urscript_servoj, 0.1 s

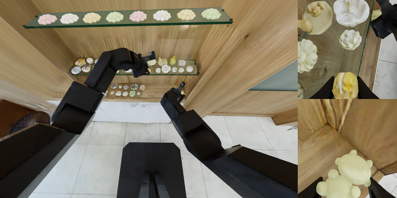R joints -21 -4 25 -55 -33 -64 11, 602 -198 101, 54 -53 -66, -69 -72 1, 58. L joints 37 -16 -29 83 27 -52 -60, 615 36 328, 36 -56 -75, -93 -22 -29, 28. Torso joints 20. Base. Camera 218 25 716, 49 1 -87, 1 -100 0
servoj([-0.3718, -0.0698, 0.4345, -0.9636, -0.5796, -1.1140, 0.1841]) # right
rq_move(106) # right
servoj([0.6493, -0.2750, -0.5086, 1.4410, 0.4730, -0.9046, -1.0519]) # left
rq_move(183) # left
set_torso([0.020])
set_base([0.000, 0.000, 0.0000])

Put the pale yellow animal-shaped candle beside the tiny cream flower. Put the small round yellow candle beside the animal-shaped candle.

servoj([-0.3594, -0.0596, 0.4882, -1.0338, -0.5573, -1.1249, 0.2326]) # right
rq_move(122) # right
servoj([0.6493, -0.2750, -0.5086, 1.4491, 0.4920, -0.9046, -1.0741]) # left
rq_move(198) # left
set_base([0.000, 0.000, 0.0001])
